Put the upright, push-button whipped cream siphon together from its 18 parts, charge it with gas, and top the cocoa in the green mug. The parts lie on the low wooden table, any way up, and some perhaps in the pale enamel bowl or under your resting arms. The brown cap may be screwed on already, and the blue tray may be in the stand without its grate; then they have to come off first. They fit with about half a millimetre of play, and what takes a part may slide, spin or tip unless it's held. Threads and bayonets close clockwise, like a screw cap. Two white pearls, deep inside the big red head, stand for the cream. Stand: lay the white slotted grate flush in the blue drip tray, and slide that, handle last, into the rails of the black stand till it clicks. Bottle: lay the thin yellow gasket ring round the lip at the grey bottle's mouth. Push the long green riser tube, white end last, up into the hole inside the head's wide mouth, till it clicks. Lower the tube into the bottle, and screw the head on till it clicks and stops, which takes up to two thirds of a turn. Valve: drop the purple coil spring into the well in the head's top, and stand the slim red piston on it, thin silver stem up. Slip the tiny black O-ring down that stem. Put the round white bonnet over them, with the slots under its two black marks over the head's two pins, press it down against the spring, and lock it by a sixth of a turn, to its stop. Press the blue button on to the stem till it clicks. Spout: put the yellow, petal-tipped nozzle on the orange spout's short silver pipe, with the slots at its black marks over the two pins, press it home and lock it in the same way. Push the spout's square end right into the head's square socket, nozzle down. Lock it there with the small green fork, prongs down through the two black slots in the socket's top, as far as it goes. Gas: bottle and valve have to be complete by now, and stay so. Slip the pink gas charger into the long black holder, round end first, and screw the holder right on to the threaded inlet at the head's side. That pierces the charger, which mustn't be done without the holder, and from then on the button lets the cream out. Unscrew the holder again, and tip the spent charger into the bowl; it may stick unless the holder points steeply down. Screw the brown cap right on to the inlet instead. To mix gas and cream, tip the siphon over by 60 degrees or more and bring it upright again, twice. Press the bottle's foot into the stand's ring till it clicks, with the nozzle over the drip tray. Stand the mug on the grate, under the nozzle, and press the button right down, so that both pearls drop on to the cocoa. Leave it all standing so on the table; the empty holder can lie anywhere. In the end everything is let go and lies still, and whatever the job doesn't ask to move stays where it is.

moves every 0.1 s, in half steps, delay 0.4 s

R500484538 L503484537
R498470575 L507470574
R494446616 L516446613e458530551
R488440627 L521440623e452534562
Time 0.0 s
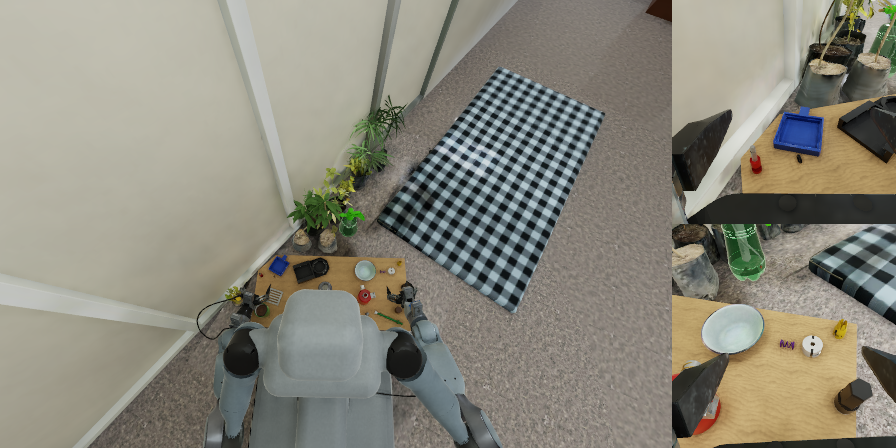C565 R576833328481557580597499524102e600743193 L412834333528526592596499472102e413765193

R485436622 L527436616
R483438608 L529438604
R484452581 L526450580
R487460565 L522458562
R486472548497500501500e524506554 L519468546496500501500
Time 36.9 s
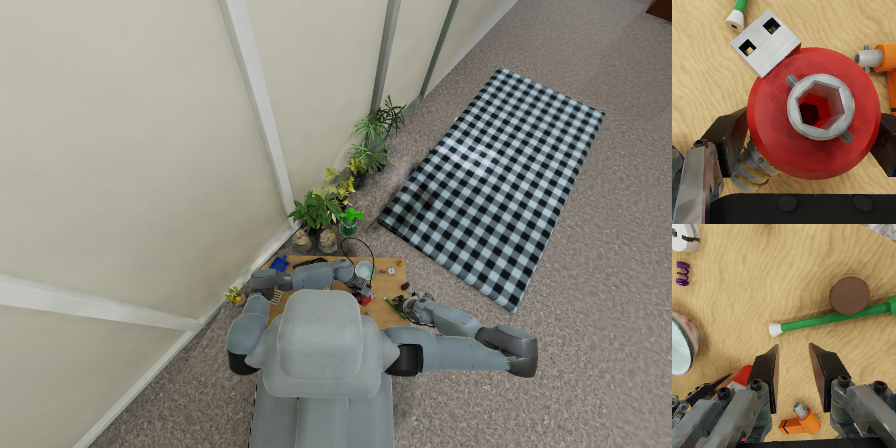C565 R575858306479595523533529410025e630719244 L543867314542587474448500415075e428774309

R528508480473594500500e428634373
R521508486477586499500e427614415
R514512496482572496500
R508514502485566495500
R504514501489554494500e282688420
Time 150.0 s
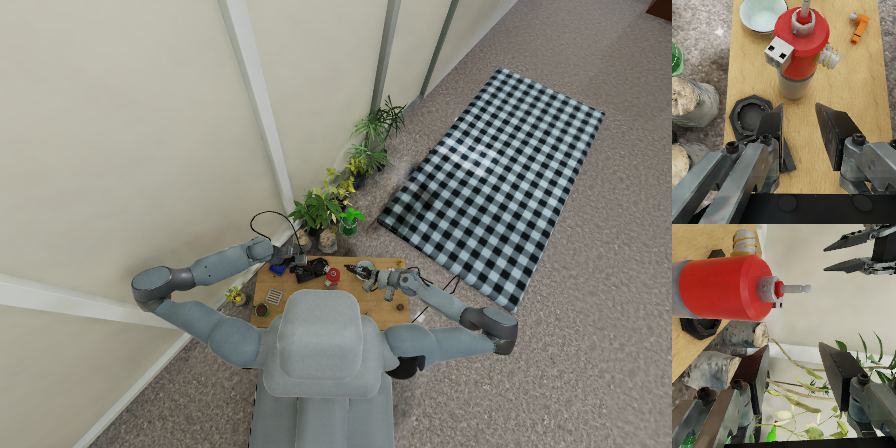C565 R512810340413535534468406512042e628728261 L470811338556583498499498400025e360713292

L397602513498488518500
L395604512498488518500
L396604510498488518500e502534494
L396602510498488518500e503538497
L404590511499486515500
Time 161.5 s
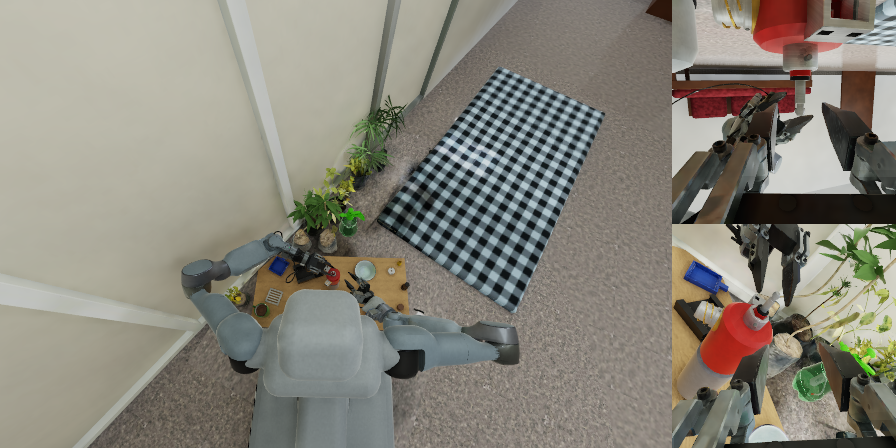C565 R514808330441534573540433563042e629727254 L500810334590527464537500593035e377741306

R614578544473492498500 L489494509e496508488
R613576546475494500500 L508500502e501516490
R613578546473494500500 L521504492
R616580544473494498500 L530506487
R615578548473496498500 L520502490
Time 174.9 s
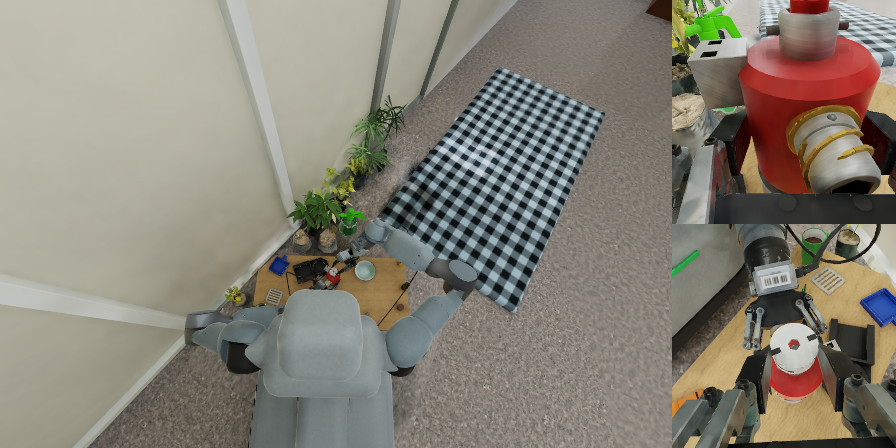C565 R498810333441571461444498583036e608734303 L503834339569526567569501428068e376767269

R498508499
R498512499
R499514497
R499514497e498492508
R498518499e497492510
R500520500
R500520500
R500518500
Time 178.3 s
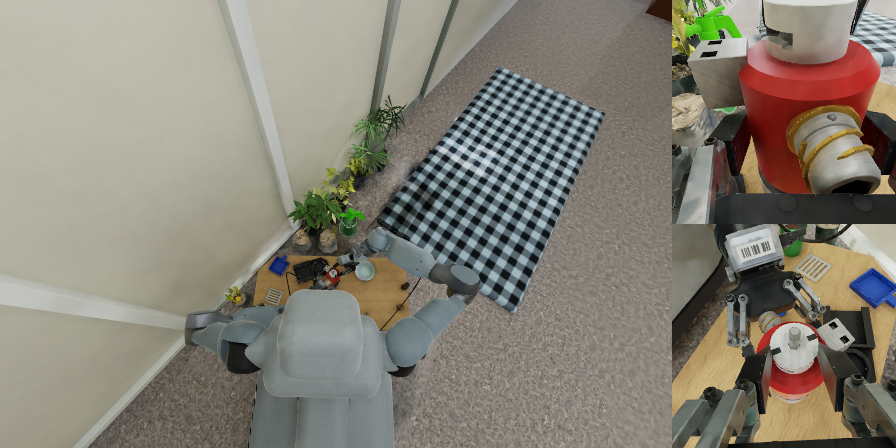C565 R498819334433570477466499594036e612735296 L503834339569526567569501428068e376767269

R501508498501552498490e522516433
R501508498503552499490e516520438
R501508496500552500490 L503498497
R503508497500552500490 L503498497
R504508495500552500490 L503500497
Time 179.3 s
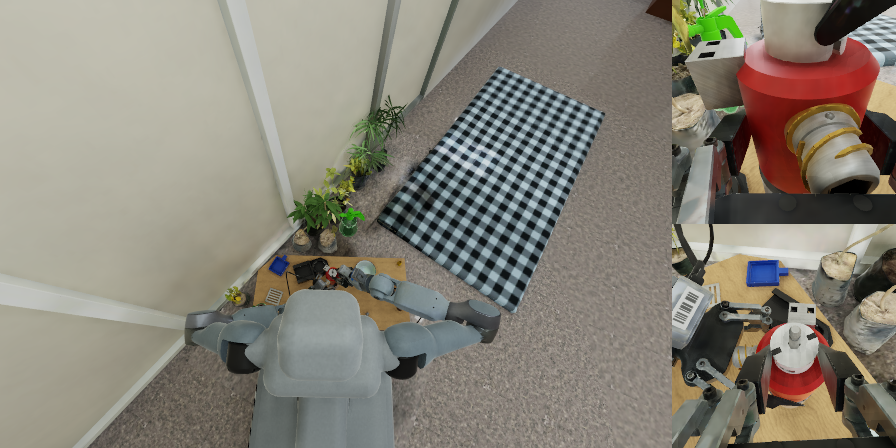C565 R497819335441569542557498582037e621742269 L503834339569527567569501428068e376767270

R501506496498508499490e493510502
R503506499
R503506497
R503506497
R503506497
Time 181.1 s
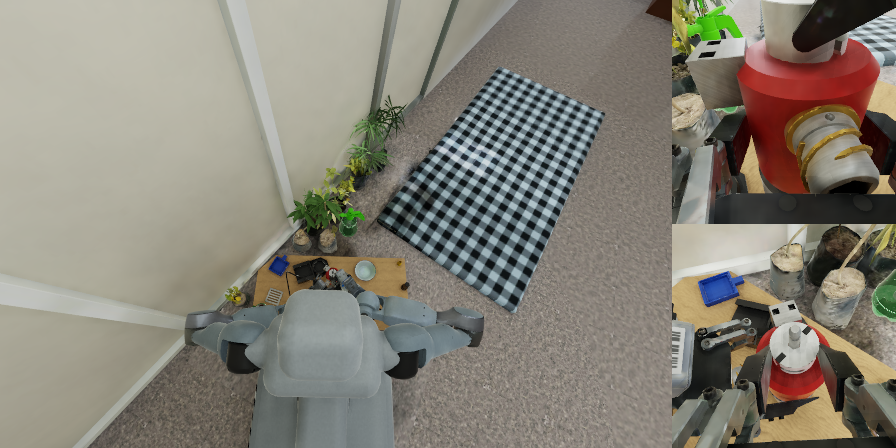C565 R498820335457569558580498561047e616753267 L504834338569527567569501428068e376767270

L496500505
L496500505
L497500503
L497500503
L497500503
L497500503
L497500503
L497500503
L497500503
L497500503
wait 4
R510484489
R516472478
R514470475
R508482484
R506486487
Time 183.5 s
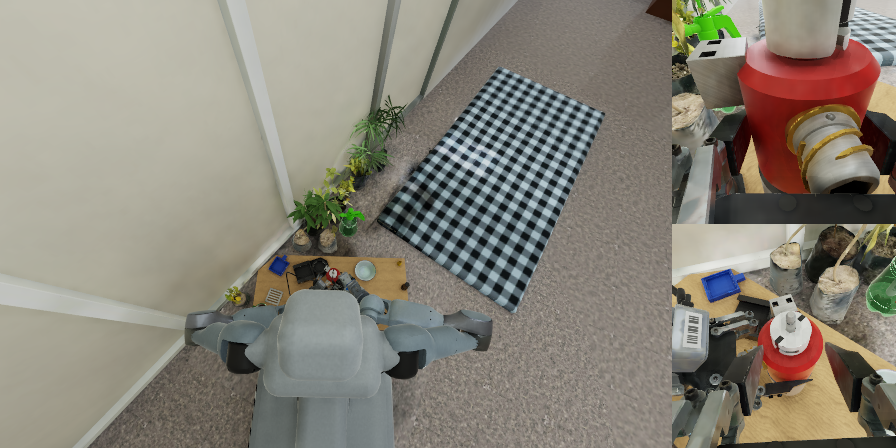C565 R502814330458569559580498560051e620747264 L504834338569527567569501428068e376767269

R504492489
R504492489
R503496490 L500500500500500500533
R500500494 L500500500500500500533
R499504496 L501502498500500500530
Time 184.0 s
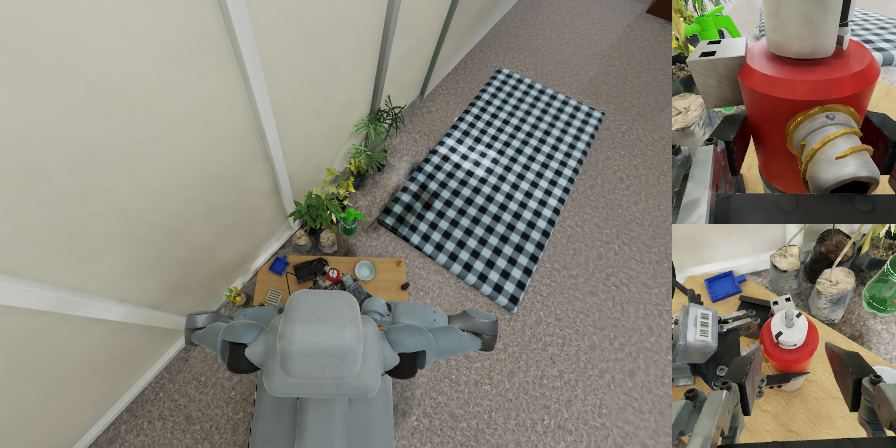C565 R504811328457569559580498560051e622743264 L504834338569527567569501428068e376767270

R499504496 L502506492497500501512
R499504496 L502506492
R499502496 L503506490
R499502496 L502504492
R499502497 L502506492
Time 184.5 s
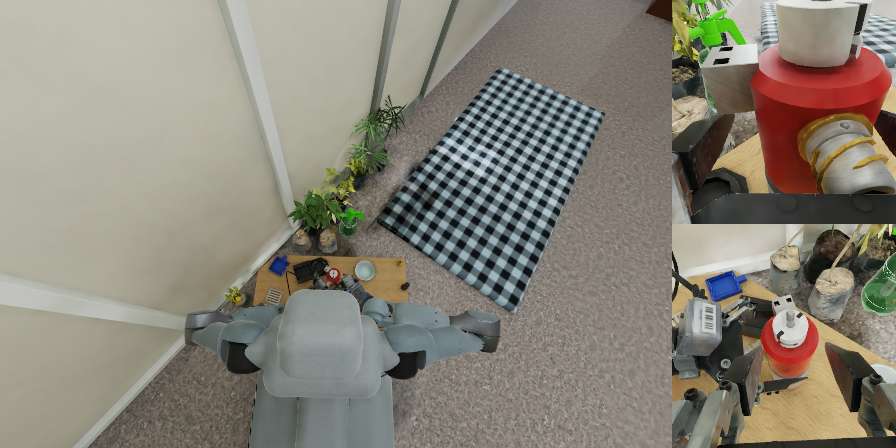C565 R504810327457569559580498560051e623742263 L503833340569526568570501428100e376767270

R499504497 L502504492
R499504497 L502504492
R499504497 L502504492
R499502497 L502506492
R499502497 L502506492
R499502497 L502504494
R499502497 L501504496
R499502497 L501504496
L501504496
L501504496
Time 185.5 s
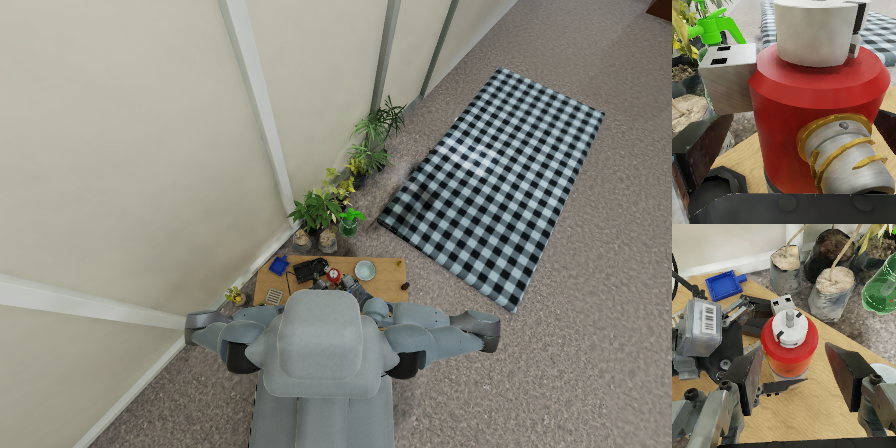C565 R504810327457569558580498561051e623742263 L503834339569527567570501428100e375765269

L501504496
L501504496
L501502496
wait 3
L482494479
L462486462
L445488448499502502500
L443488448499504504500
L430524450488514523460
L422556455478522541460
L414564466476528547461e456422500
L419560465477530545480e468436502
L414564472477530543492
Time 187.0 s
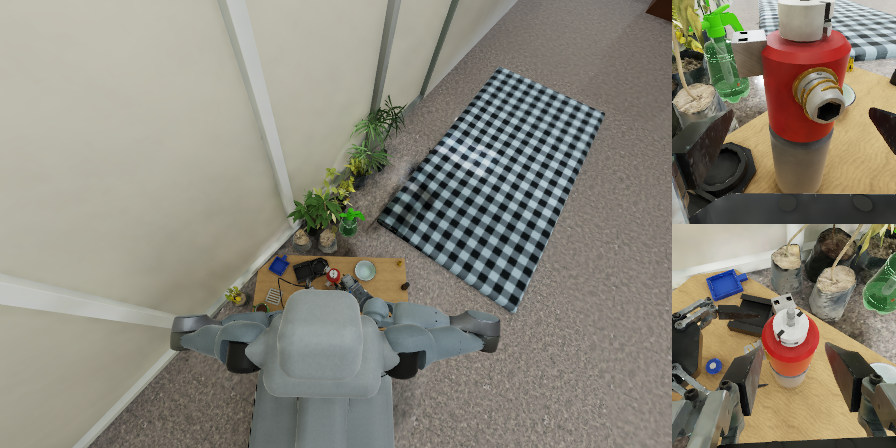C565 R504810327457569558580498561051e623742263 L491835326570535562566503425091e367756266

L418562473478534541500
L423558477480530536500
L430552483483526532500
L446542486486522525500
L459532495490516518500
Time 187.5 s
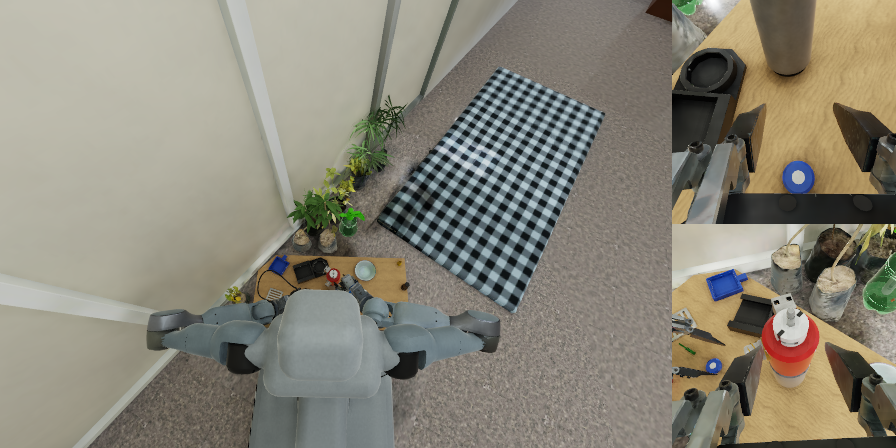C565 R504810327457569558580498561051e623742263 L470853315561574530539505408053e359741267

L479516501497508510500
L492504504
hold
hold
L499500504
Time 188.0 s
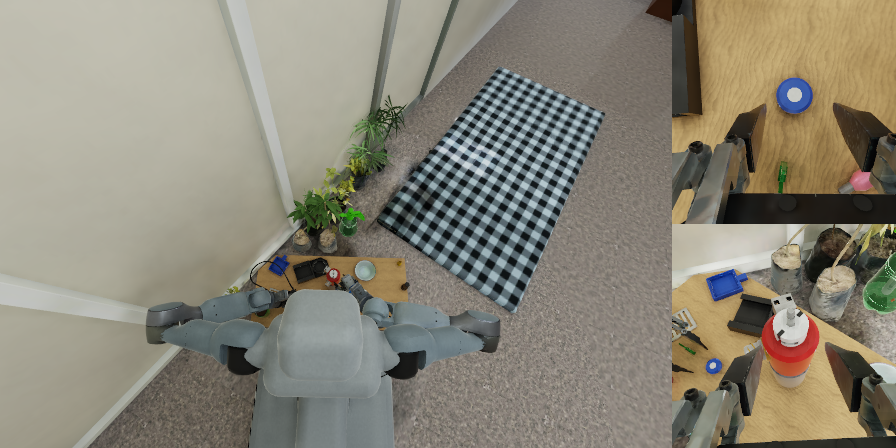C565 R504810327457569558580498561051e623742263 L458863310548587511523500403053e359740271

L499500504
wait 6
L508514502
L515524505
L518528504
L510522501
L507520498
L505518497
L506516496
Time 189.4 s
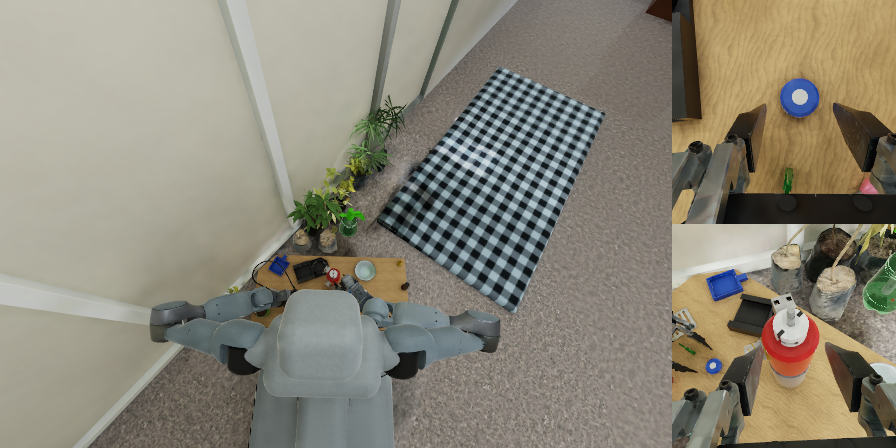C565 R504810327457569558580498561051e623742263 L460866312549587512523501403053e361742273

L505516497
L507516498
L507516498
L505510497
L501504496498500499460
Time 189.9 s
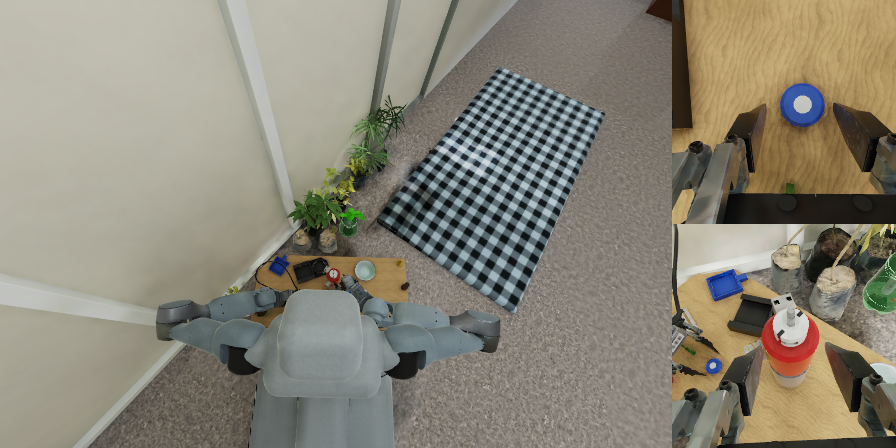C565 R504810327457569558580498561051e623742263 L462870312548587512523500403053e363746274

L499502497498500499460
L499502497498500499460
L499502497500500500466
L499502497500500500466
L499502497500500500466
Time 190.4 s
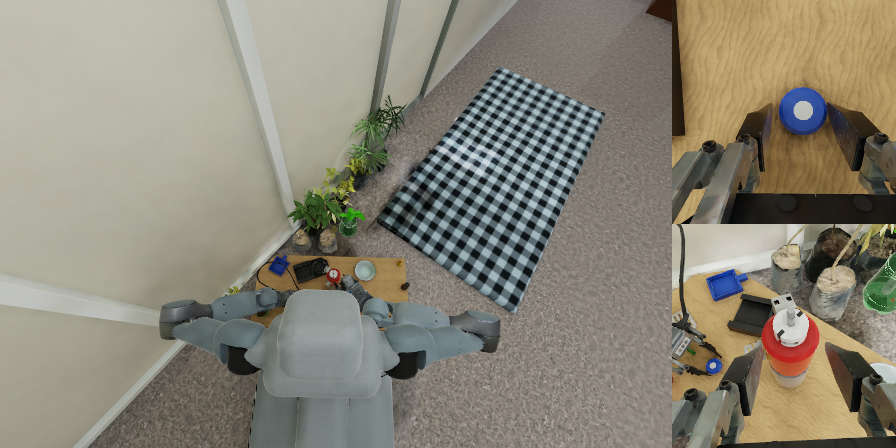C565 R504810327457569558580498561051e623741263 L463872312549587511522500403035e364748274

hold
L499502496
L499502496
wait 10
R506506500513492513500 L502466488
R514512502523482526500 L503432478497504501490
R532534492518484521500 L519402456500512500490
R531530495515490513500 L534392442503518499490
R520522496516488516500 L540402442501518498490
R521520499519486519500 L539414458499516497490
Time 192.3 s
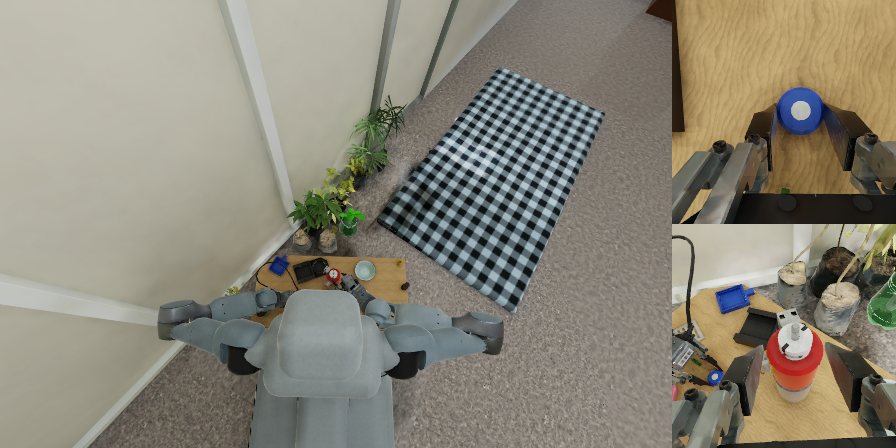C565 R503809328446558561575501566051e625738260 L462867309547587510521499402035e362745273

R528528499521486520500 L530432478501512498490
R528528499521486520500 L523448489500510500490
R525530500520488521500 L523452493500508500490
R525526502522488522500 L525448500503508499490
R519524500513492511500 L528444499503510499490
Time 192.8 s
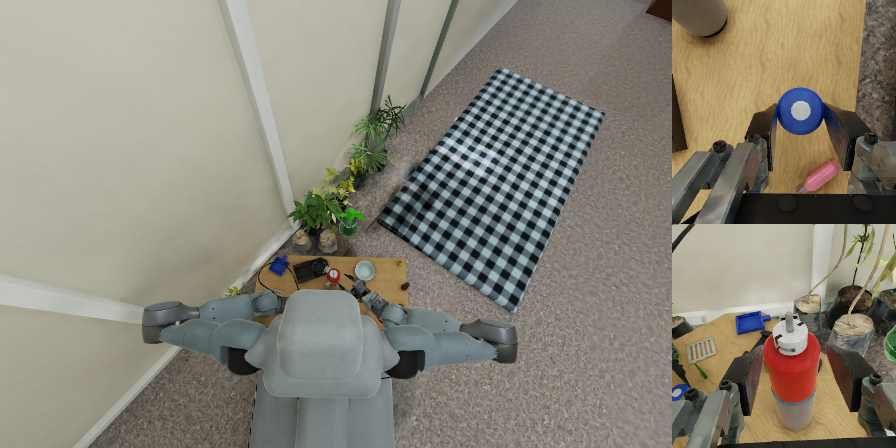C565 R507812328429535562566501575051e628731255 L469846298548588504508500400035e358736272

R513520500e496512488 L527444502502510501490
R501504498e499506483 L527448507503510499490
L529450507501510496490
L526454511501508498490
L527454513503508499490
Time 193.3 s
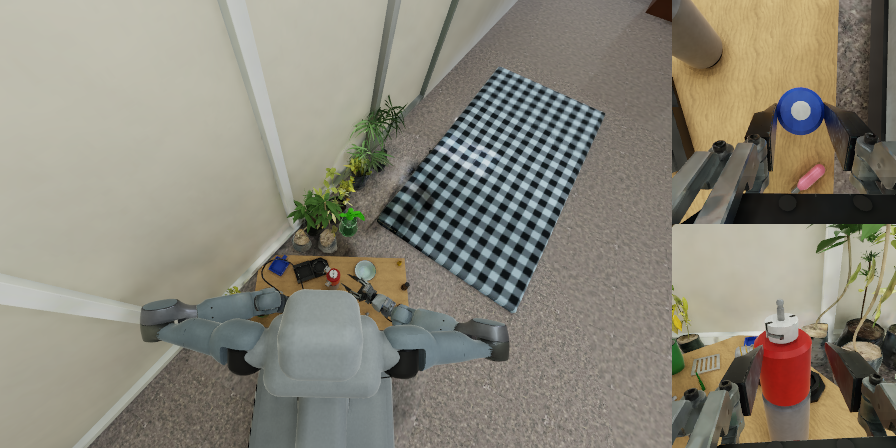C565 R511816328421516559559500581051e626737256 L474835296547588500501499400035e357734273

L531452514503510499490
L532448517501510498490
L530452523500510500490
L525458527504510501490e523446583
L520464528504510501490
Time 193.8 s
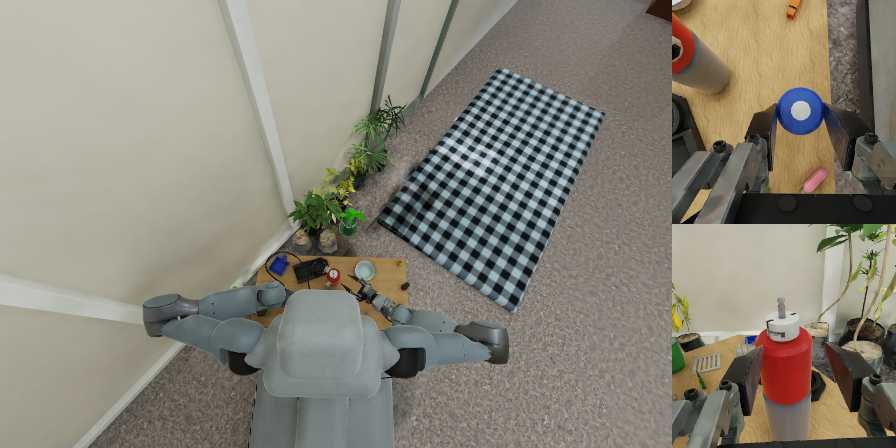C565 R511816328421516559559500580051e626737254 L480824298548588496493499400035e359733280

Re500502487 L520468523502510501490
Re499502485 L522468528502510501490
L523468533502510501490
L525468540503510499490
L524470542501508498490
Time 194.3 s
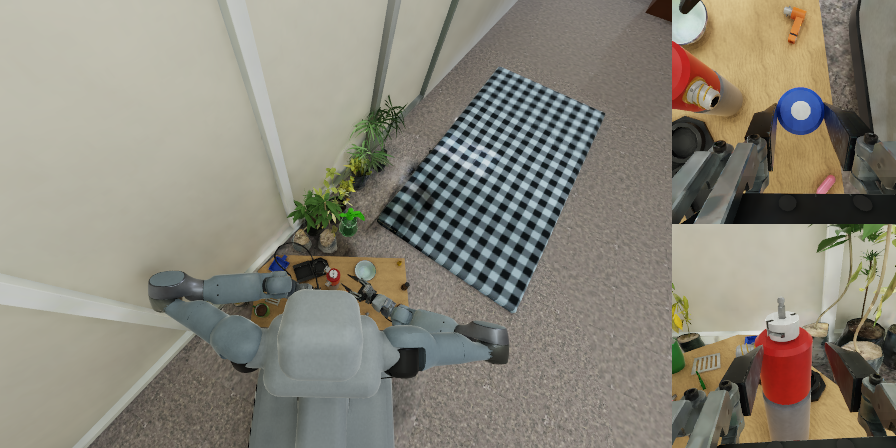C565 R511816328421516558559499581051e626737254 L487814302548588492485499401035e364724296

L525472546501508498490
L523476545503508499490e529460545
L521480545502508501490e530454543
L515486545502508501490
L517488550500508500490
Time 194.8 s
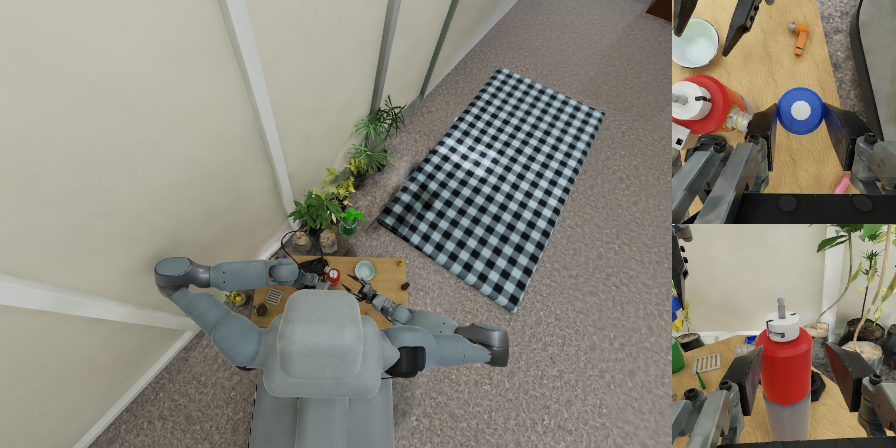C565 R511816328421516559559499580051e626738252 L492807310547587488476499403035e370719307

Re499502485 L518490554500508500490e532468536
Re499504485 L519492563503508499490e536464537
L513498563502508501490
L511504563500508500490
L512506565501508498490
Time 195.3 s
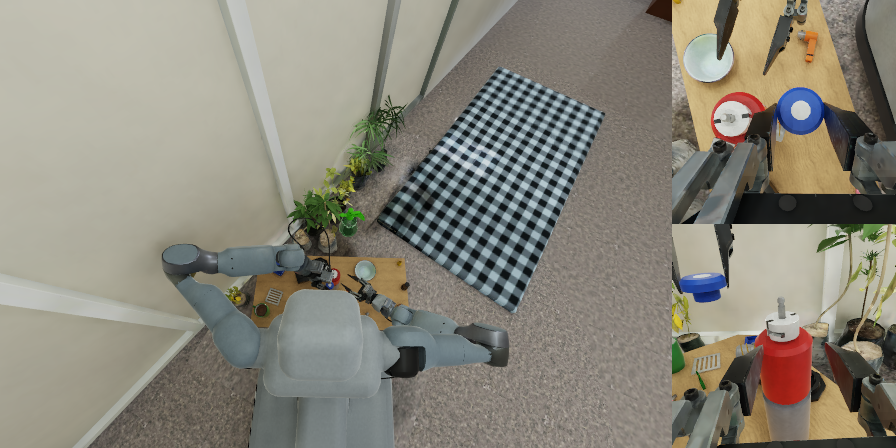C565 R511816328420516558559499581051e626738252 L498804320547587484469499405035e377712316

L507504542
L502500520
hold
hold
hold
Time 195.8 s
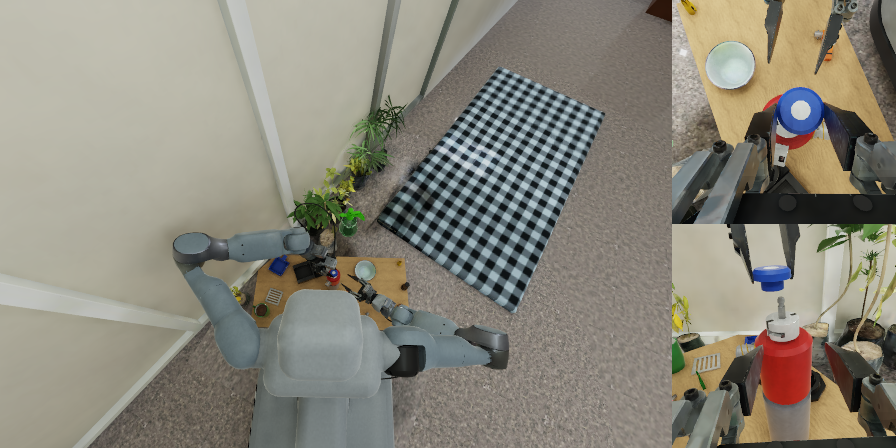C565 R511816328421516559559499580051e625739250 L501805333547586481462500407035e384709322

hold
hold
hold
L500504500
L498512499
L499514497500498500490
L499510497
L499504497
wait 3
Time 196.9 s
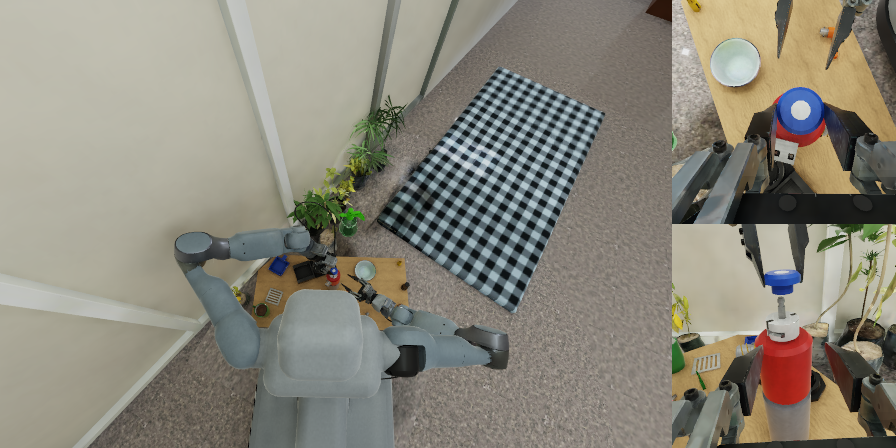C565 R511816328421516559559499580051e625739250 L501806334547586481463500407035e384709322

hold
hold
hold
hold
L498500499500498500490
L499500497500496500490
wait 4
L501498503
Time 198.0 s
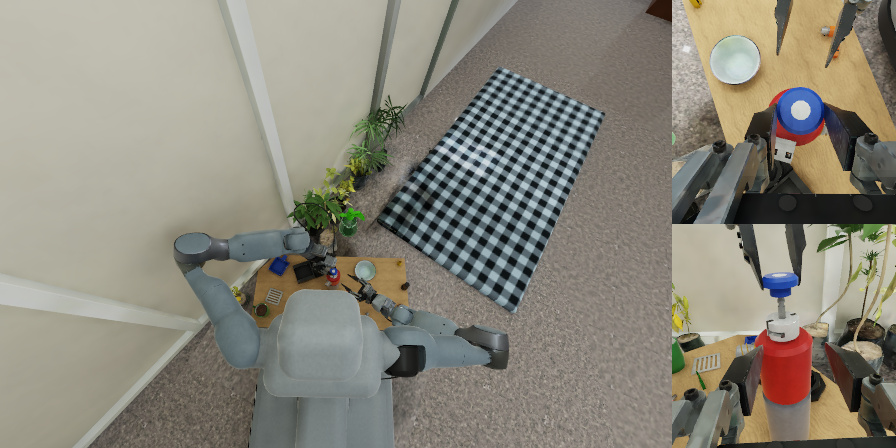C565 R511816328421516559559499580051e625739250 L501806333547586482465500407035e384709322

L503498505
L501498503
hold
Le505492504
Le505492504
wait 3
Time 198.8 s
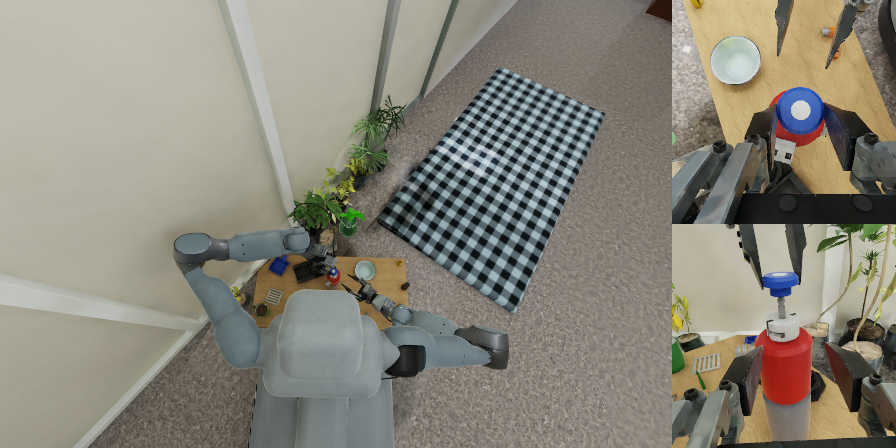C565 R511816328421516559559499580051e625739250 L501806333547586482465500406035e384709322

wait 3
L501502503
L501504503
L499508502
L498512499e508492507
L498516499e510492508
L497518501
L497520501
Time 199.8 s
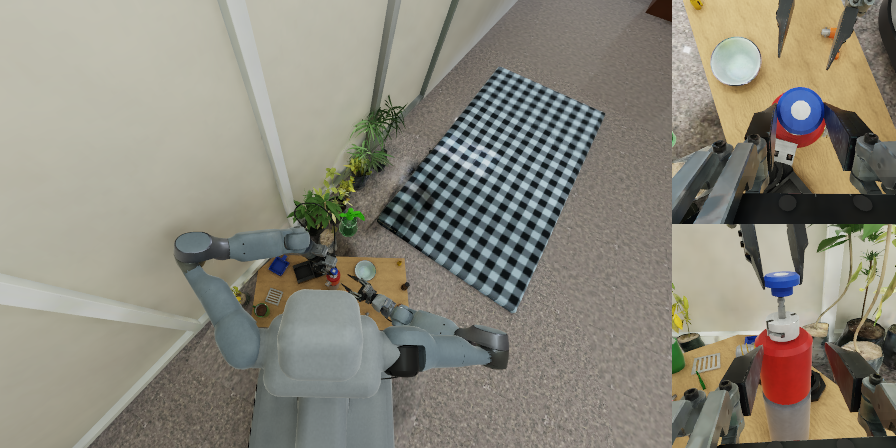C565 R511816328421516559559499580051e625739250 L501806334547586482465500406035e385708323

L500520500
L498516499
L500516500
L498518499
L496520499e510498508
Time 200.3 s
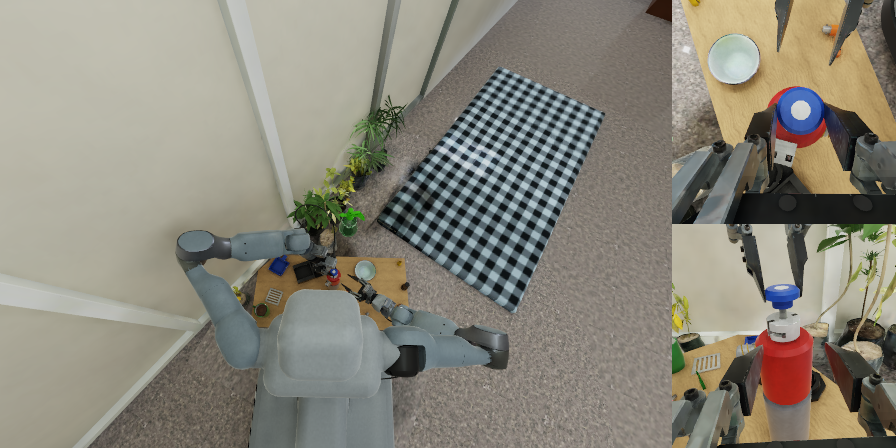C565 R511816328421516559559499580051e625739250 L501810334547586482465500406035e386708324

L496516499e508496507
L494510500
L494508500
L494508500
L494508500
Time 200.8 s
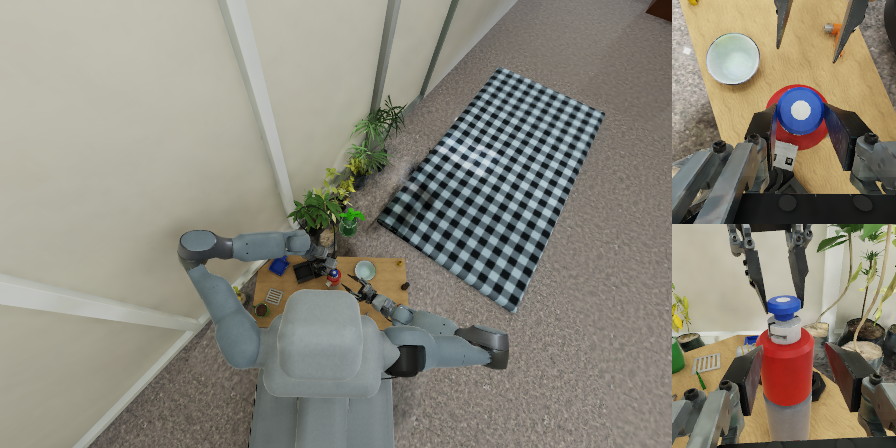C565 R511816328421516559559499580051e625739250 L502812333548586482464500407035e387708324

L494508500
L494508500
L494508500
L494508500
L494508498
L494508498
L494508498
L494508498
L494500498
L494490498
L494492498499502502529
L496498501499502502529
L497502501500500500526
L499500502500500500510
hold
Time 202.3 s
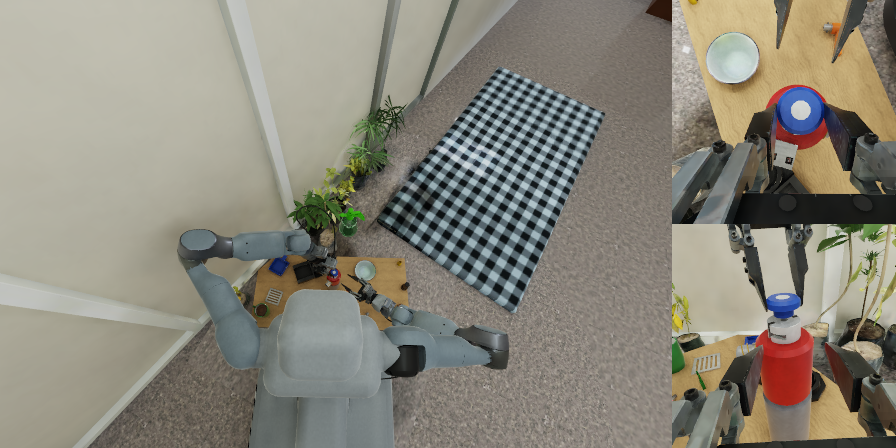C565 R511816328421516559559499580051e625739250 L501811333547586482464500407037e387707324

hold
hold
hold
hold
hold
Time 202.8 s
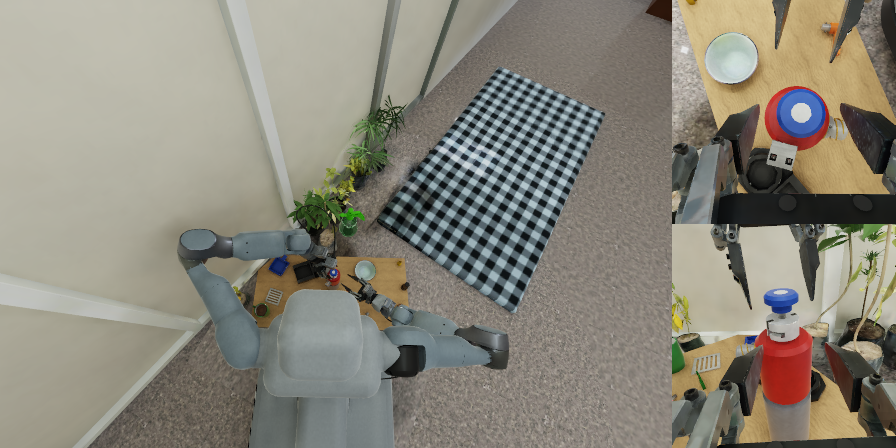C565 R511816328421516559559499580051e626737250 L501811333547586481464499407063e386706324

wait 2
R528486497500500500540 L479476508
R558474496500500500540 L459452516
R562478497499502497530 L455450523502492501500
R547484499500500500511 L462460519501488503500
R539486496500500500500 L464478513500480506473
R547494499 L465490516500474506473
R539500498495506496500 L466502514500474506480
R533508496490508492500 L466508514500474506494
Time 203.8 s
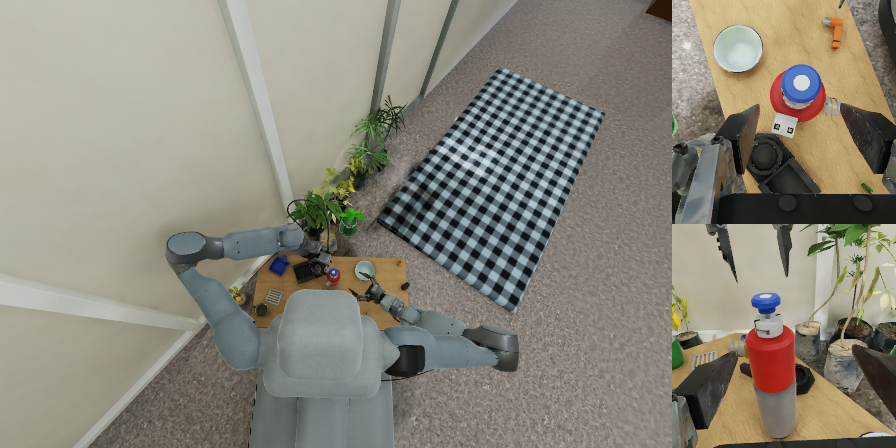C565 R521812327420516559559500581092e628729249 L493803337546587483468499405063e380703319

R517514493489510490500 L468512513501476504500e485488482
R506518494487512489500e502484486 L469518511499478504500e487486483
R490524491485512489500 L449538519500468506500
R486524498487514489500 L434554529500458506500
R476526496488514492500 L420580526498452506500
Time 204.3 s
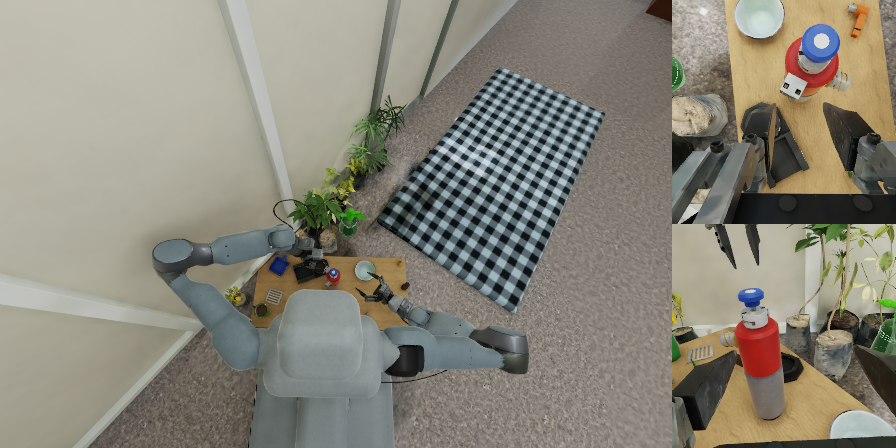C565 R530813327425523562564500577092e630723248 L484804342544590495491498400037e373702312

R468528496490512492500 L414594531499450504500e475532469
R444550492485514489500 L410606531499448502500e480532472
R422570493482520486500 L409610533501450503500
R406564492483518488500 L410612530500452500500
R408558493486516491500 L412610530501454498500
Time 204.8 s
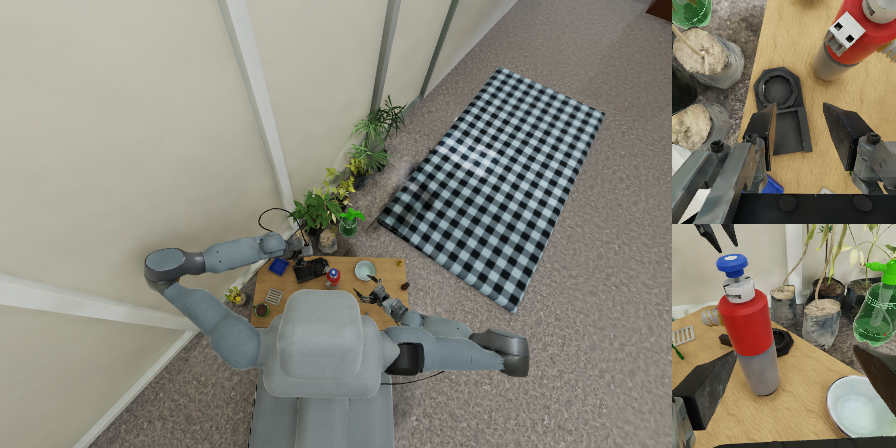C565 R527821326436538567573501569092e628728246 L468818351540591511528500404037e368707305

R427544499490512492500 L408610535503454497500
R444536498491508495500e452578486 L410608536504452495500
R475520500497504497500e473540487 L412600532504454495500
R493506502 L421590529504460495500
R504502501 L438568524504468495500
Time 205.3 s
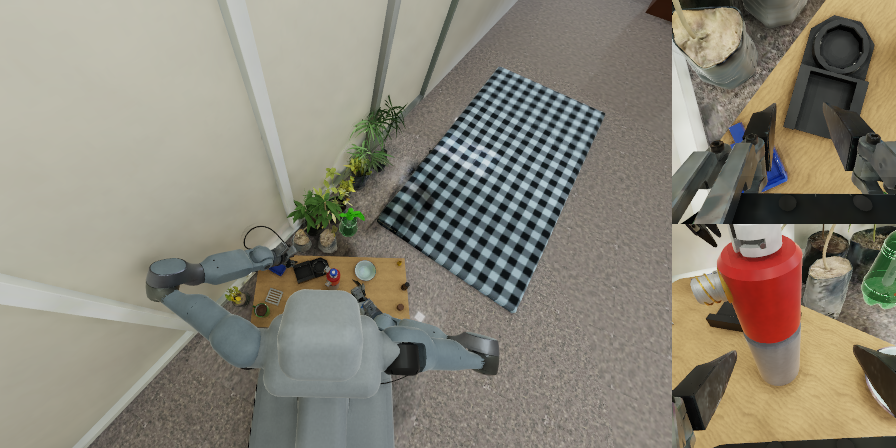C565 R508837325452554569582501557092e620749246 L447844361533590530565502424037e365717300

L449554519503474497500e504540489
L473528510501486498500e501526490
L493512502
hold
hold
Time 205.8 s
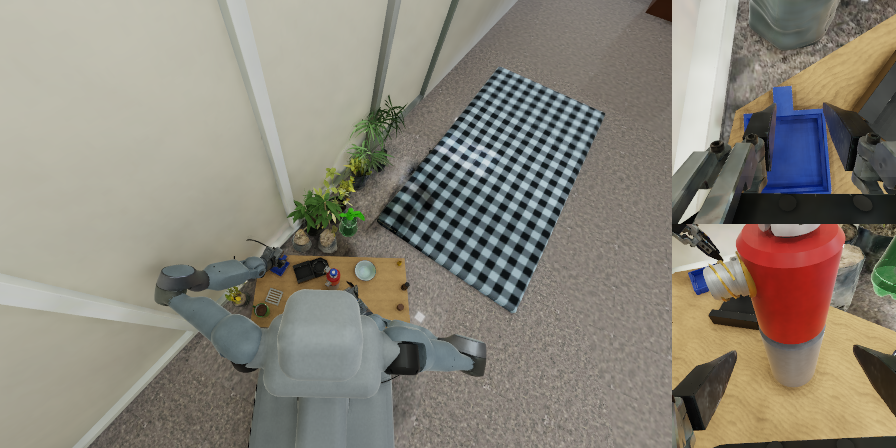C565 R504840325454556569583501555092e615757244 L430863369525587543586500449037e366727299

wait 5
R487516519 L504516506500498500500
R478528535 L508530513
R484522530 L507524511500498500500
R489520528 L501518509
R484522524 L501516509
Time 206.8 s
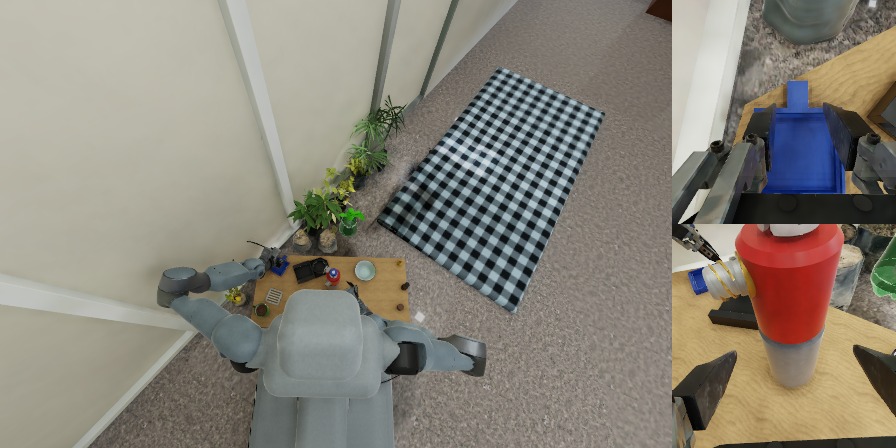C565 R504840326454556569583500555092e614758245 L429865370525587543587499451037e367730299

R485520527 L504514508
R492516518 L500508506
R492514516 L500508506
R491512514 L501508504
R492510512 L503508505
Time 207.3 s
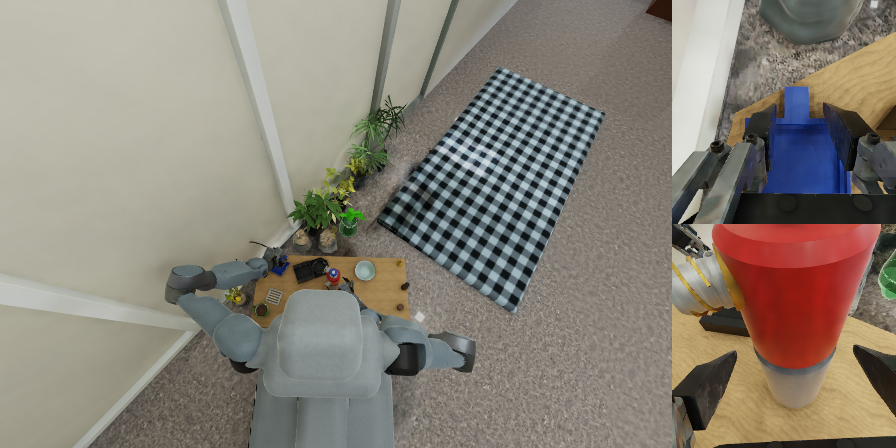C565 R499846333454556569583500555092e610765247 L431870372524587543588499452037e370734301

R494510513 L501506504
R494510513 L503506505
R494510513 L501506504
R495508509 L501506503
R498506506498502499460 L499502502500498500463
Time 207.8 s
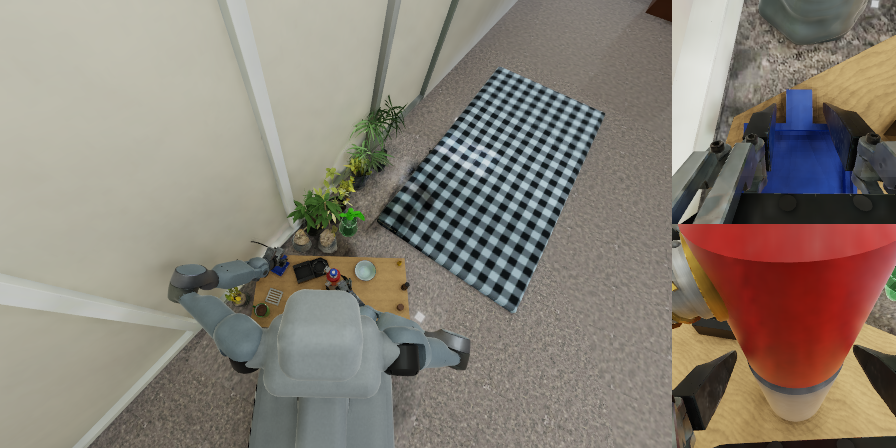C565 R497848336454556569583500555092e607768249 L431872373524587543588499452037e371735302

R499502502498502499460 L500500500500498500463
R499500502500500500460 L501498503502500501474
R499500502500500500460 L502500501500500500481
R499500502500500500460 L502500501500500500481
R499500502500500500460 L503500499500500500481
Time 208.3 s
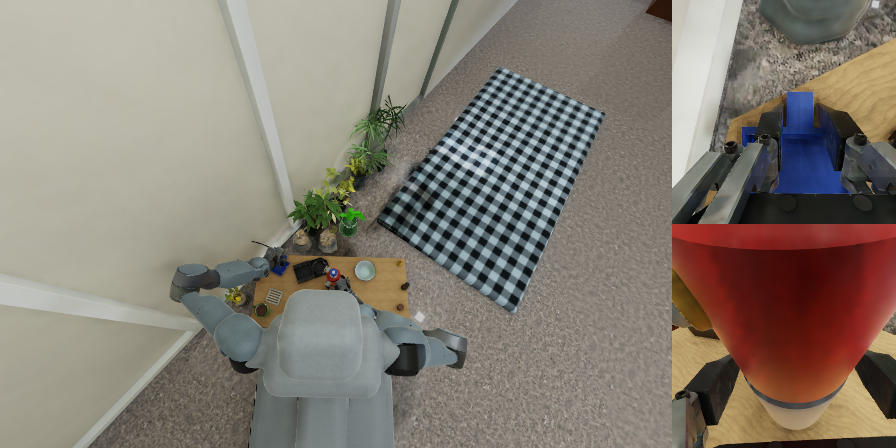C565 R496850337455556569584500555070e605769250 L431873373524587544588499453020e372736303

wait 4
R498478499500482500490 L504464495500498500490
R497454497500466500490 L508428490500496500490
R496444499502448501490 L523406480503486499490
R486440504505436504490 L541406465503480497490
R494454506506434502490 L552432452499484496490
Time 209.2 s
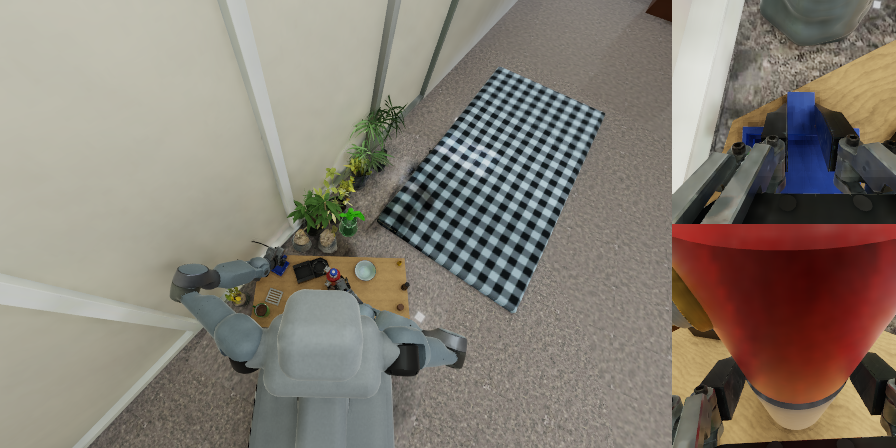C565 R496850337452557566581500559070e607767252 L431872372523587543588500453020e371735302

R499468508506434502490 L542450461501488498490e487502477
R498478508504434501490 L536464468501488498490e492510480
R499486510504434501490e481506565 L534472461499488497490
R497496510504434501490e463522574 L532478460501488498490
R496504511504436501490 L531482464501488498490
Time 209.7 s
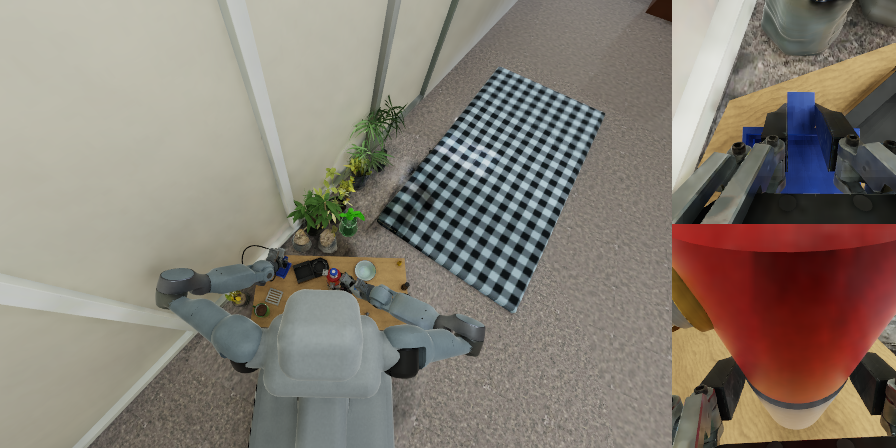C565 R495842332424558530538502593070e615756264 L437854365516587547594501467020e365729296

R499512516504438501490 L534488461499490497490
R499520510504438501490 L535490463501490498490
R499522508502450501490 L535496459500488500490
R499520510500464500490 L538502454498488499490
R499510508500482500490 L540504456499488497490
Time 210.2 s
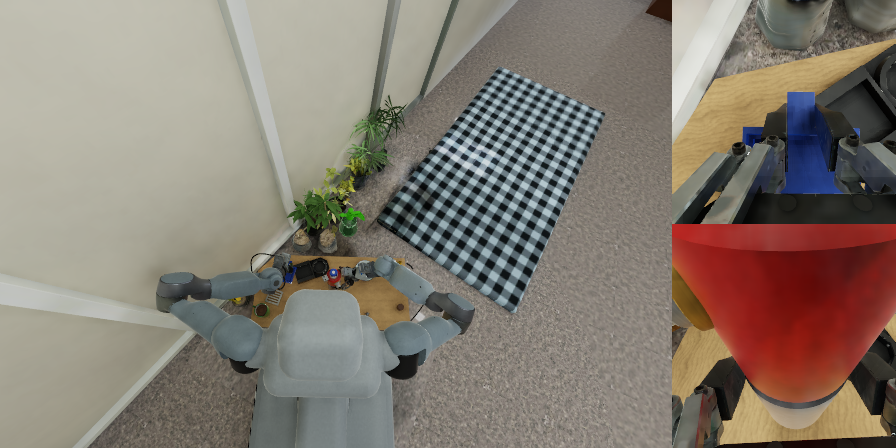C565 R495843330420557481478501598070e607758281 L444849356511586549597500478020e366733295

R498500508 L535508459501488498490e519544500
R499492504 L531512462500490500490e520544498
R496490501 L531516464498490499490
R495490503 L540530456501484498490
R495490503 L547548442501480498490
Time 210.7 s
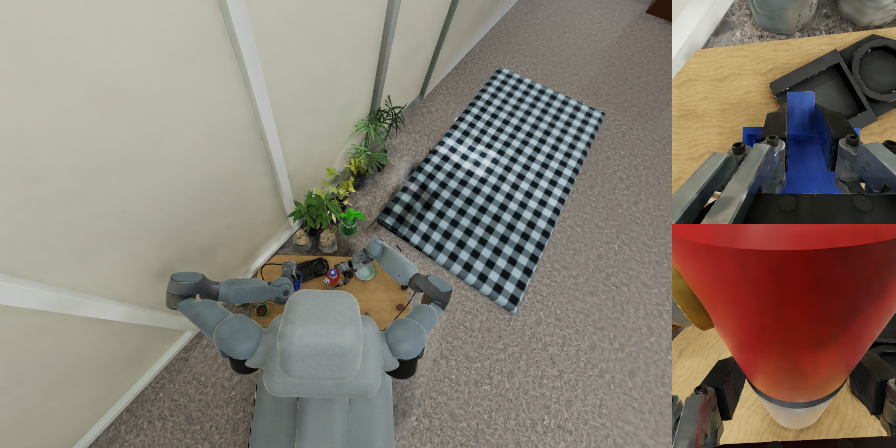C565 R495848331429558461452501588070e595761296 L452849346505586550599500489020e371741297

R495492503 L548572431498478499490
R494492500 L539584439497478501490
R494490500e503488509 L527576456499482502490e556576476
R494490500e503488509 L513564473499486502490e541558471
R493488502 L501536490499492502490
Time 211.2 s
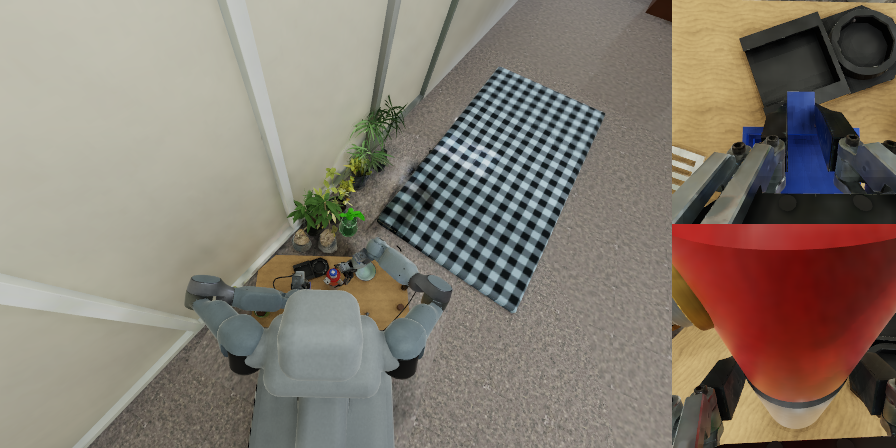C565 R495848331429558461452501588070e595761296 L462858334498586551600499505020e380755298

R493490502 L497512501
R493490502 L498500508
R493488502 L498498506
R493490502 L499498504
R493490502 L499498504
